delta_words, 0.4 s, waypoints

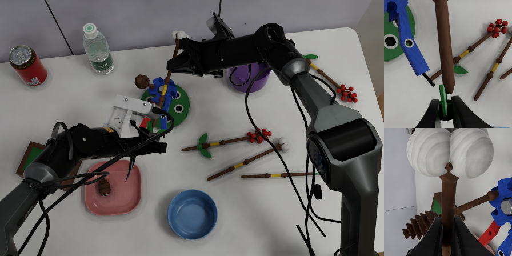R -40 815 452, -88 48 5, 48 88 6, 7. L -85 864 303, 53 78 33, 84 -43 -34, 10. Camera 1018, 0 94 35, 100 0 0

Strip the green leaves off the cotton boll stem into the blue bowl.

R right 1 down 2 away 1 tipaway 1 ccw 1 close 7 L left 1 up 6 tipright 1 close 10
